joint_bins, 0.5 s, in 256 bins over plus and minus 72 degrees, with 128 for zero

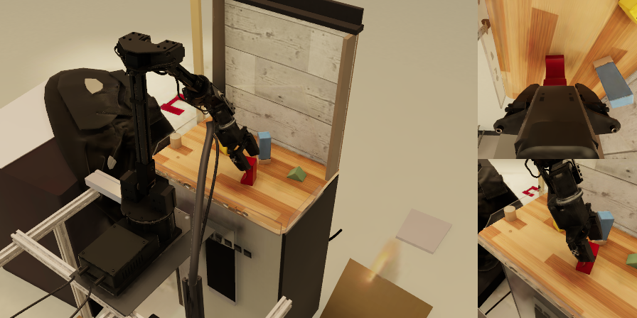R joints 5 5 42 -41 45 -68, 262 -56 66, 13 -48 -87, 97 22 2, 46. Camera -514 -550 798, 65 44 -62, 56 -83 0

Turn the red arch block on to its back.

141 142 131 98 137 169 233
